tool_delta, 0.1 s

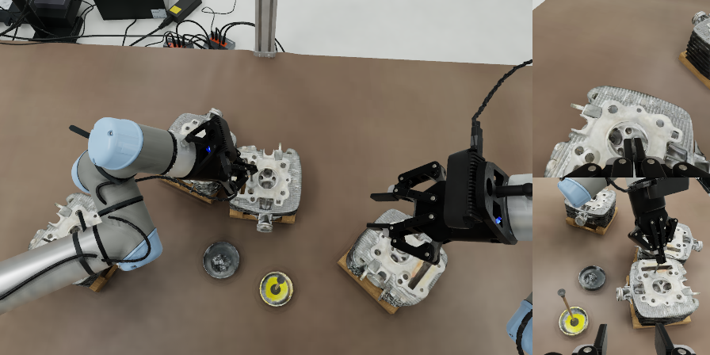R 184 495 159, -64 74 22, 23 -10 97, 44. L -14 671 308, 67 71 20, 29 0 -96, 6. Camera 846, 3 92 40, 100 -3 0

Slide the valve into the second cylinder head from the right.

R500500500500500500501 L514527455500500500494
